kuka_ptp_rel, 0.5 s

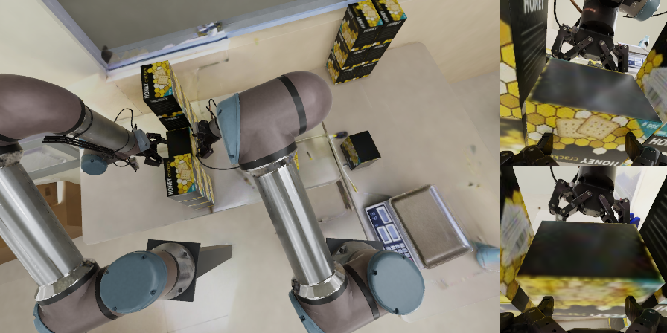R joints 118 -26 98 -176 -48 108, 468 273 231, -10 68 -73, 98 20 4, 88. L joints 117 -32 111 -142 -141 -71, 444 374 231, 4 -82 -57, -96 -19 21, 88. Camera 83 1 1175, 29 4 -96, -1 -100 -4

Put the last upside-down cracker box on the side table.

R: PTP_REL {A1 0.02, A2 -3.81, A3 1.58, A4 2.22, A5 -0.01, A6 0.04}
L: PTP_REL {A1 0.11, A2 -4.30, A3 1.37, A4 3.02, A5 0.05, A6 0.14}
